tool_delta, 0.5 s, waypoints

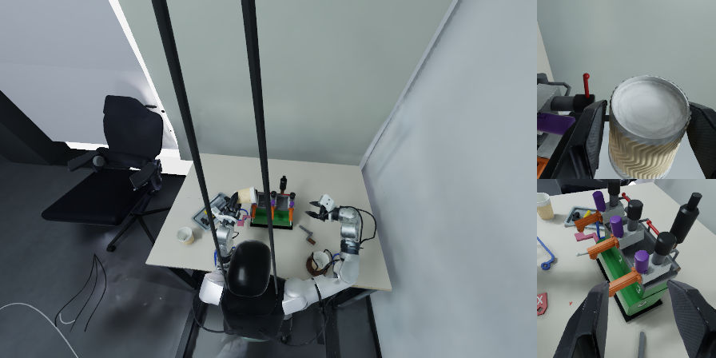R 190 730 442, -76 43 49, 51 -9 86, 41. L -116 720 487, 25 -13 96, -11 -99 -10, 55. Camera 1026, 2 77 63, 100 -2 0

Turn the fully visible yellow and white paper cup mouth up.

R561456569522571541541 L473507506502496495498
